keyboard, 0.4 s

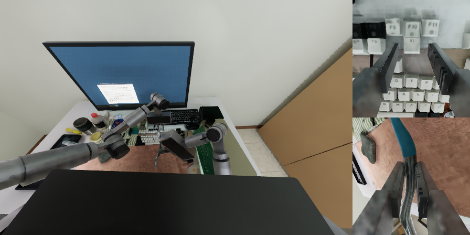R -77 514 207, -68 73 10, 68 68 -27, 10. L -109 636 434, 0 100 1, 100 0 7, 29. Base. Head 0 50. Camera 666, 1 75 66, 100 -1 0

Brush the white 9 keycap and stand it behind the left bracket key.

R> x10 L> d1 f13
